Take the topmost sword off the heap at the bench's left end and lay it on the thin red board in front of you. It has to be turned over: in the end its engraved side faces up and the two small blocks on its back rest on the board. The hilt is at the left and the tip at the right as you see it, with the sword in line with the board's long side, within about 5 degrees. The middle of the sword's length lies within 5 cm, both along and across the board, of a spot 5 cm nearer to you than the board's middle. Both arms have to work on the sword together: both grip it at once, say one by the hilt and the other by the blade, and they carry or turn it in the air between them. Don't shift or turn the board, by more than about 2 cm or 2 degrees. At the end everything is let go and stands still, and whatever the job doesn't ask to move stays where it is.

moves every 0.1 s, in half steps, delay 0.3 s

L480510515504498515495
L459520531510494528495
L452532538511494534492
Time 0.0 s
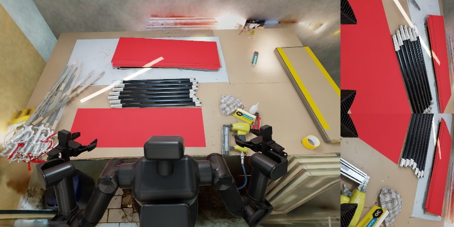C558 R604736369468559574592501539106e593744269 L384735364528558577594502465105e396736254

L448538539511494538493
L443542544512492542490
L441544548514492542492
L441546548514494542489
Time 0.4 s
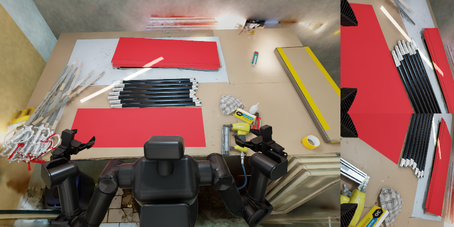C558 R604736369468559574592501539106e593744269 L375738370512556582592525470100e399736252

L439548548514492544491
L436546549508490544488
L438544552504490541492
L435534557498490540488
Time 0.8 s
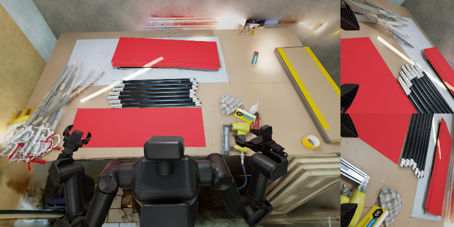C558 R604736369468559574592501539106e593744269 L360744380488546588580557481089e401736250

L433532557493488537491
L427520560485482534487
L425520560479478531491
L426508564475478531487
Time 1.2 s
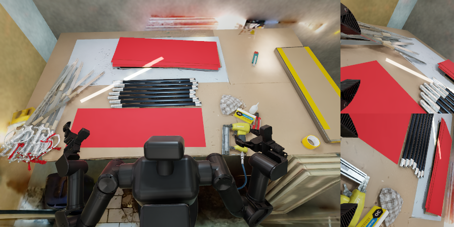C558 R604736369468559574592501539106e593744269 L346752391467537587559580488077e395736256

L424510564472478528491
L429504560474478527488
L432506555476480527492
L438504552478482525489
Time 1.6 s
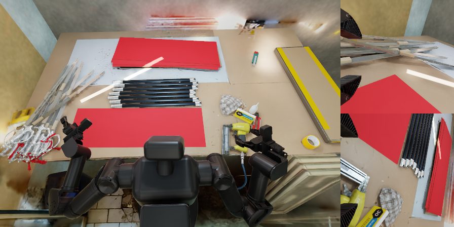C558 R604736369468559574592501539106e593744269 L329755402445540574543589483063e380731275

L441502546480482523493
L467498530488490512495
L492498513
L498494502
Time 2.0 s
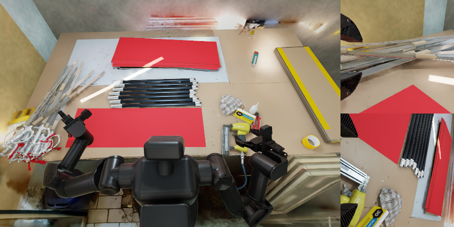C558 R604736369468559574592501539106e593744269 L316757412429540558529592473052e371722297

hold
hold
hold
hold
